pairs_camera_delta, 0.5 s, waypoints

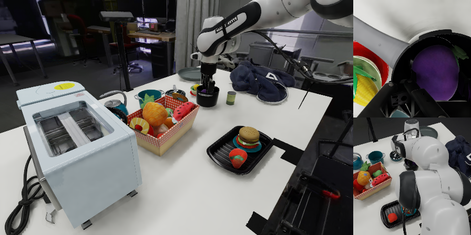R 151 -118 918, 0 85 53, 16 53 -84, 55. Camera 444, 0 -85 -53

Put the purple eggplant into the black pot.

position x=+1 y=-3 z=-4 rotation rx=-0.1 ry=-0.1 rz=-0.2 grip=-40
